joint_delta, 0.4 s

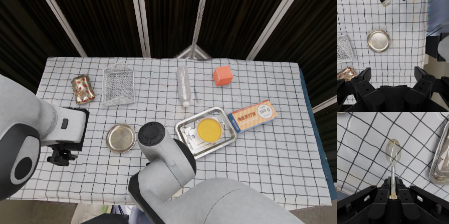R joints 33 2 5 -151 -1 145 -37, 310 -1 88, -10 -9 -99, 53 -85 2, 8. L joints -1 -42 1 -153 1 113 45, 336 251 318, 3 1 -100, -100 1 -3, 85. Camera 226 -14 857, 37 1 -93, 4 -100 1

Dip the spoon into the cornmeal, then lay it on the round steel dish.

R487481502536527423459492
